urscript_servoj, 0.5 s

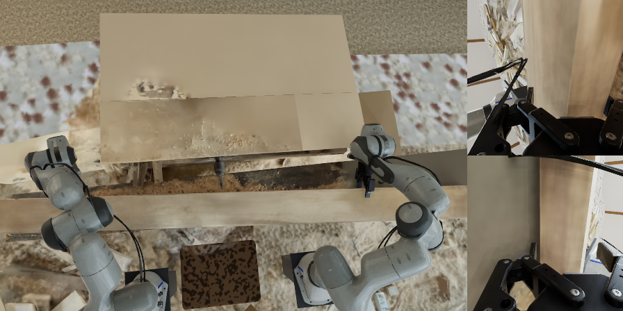R joints 110 -59 -131 -98 -50 73 -83, 318 -671 42, -83 5 -55, -55 3 83, 85. L joints 13 56 17 -79 9 80 118, 396 678 49, -84 -5 -54, 54 -3 -84, 85. Camera 222 -21 1489, 23 -3 -97, -11 -99 1
servoj([1.9156, -1.0212, -2.2878, -1.7172, -0.8740, 1.2753, -1.4567]) # right
rq_move(7) # right
servoj([0.2336, 0.9813, 0.2952, -1.3780, 0.1506, 1.4049, 2.0645]) # left
rq_move(8) # left

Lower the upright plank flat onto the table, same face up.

servoj([1.8919, -1.0059, -2.2660, -1.7372, -0.8759, 1.3189, -1.4556]) # right
rq_move(8) # right
servoj([0.2336, 0.9668, 0.2946, -1.3919, 0.1428, 1.4377, 2.0681]) # left
